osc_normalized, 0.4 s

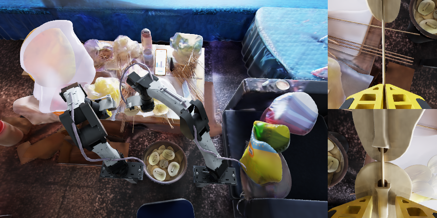R 310 129 562, 12 8 -99, 96 26 14, 22. L 257 320 554, 14 -48 -87, -96 -27 0, 1. Camera -138 17 1363, 48 2 -88, 5 -100 0

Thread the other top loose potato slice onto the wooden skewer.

[-0.003, -0.017, 0.087, 0.000, -0.005, 0.004, 0.28, -0.002, 0.002, -0.001, 0.002, 0.004, 0.002, 1.00]
